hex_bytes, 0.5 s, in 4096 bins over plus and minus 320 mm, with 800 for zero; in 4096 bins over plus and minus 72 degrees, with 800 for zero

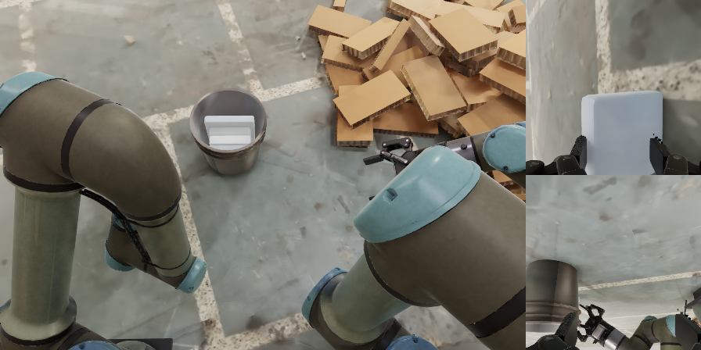R 223 815 387, -84 54 -1, 1 0 -100, 87. L -322 942 538, -21 58 78, 14 81 -57, 59. Camera 1017, 0 90 44, 100 0 0

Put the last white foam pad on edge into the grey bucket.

80080080080080080000B7FF79F80064A80A7FD402
